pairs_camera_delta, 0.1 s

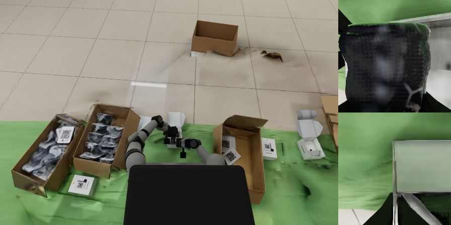R 100 236 1393, -3 14 99, -100 -2 -3, 4. L 47 184 1395, 50 54 68, -84 12 53, 48. Camera 1408, -1 -49 -87

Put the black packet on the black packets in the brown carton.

R: position x=+0 y=+0 z=+0 rotation rx=+0.0 ry=-0.1 rz=+0.0 grip=-4 | L: position x=-11 y=-4 z=-11 rotation rx=-0.5 ry=-0.5 rz=+1.0 grip=-44
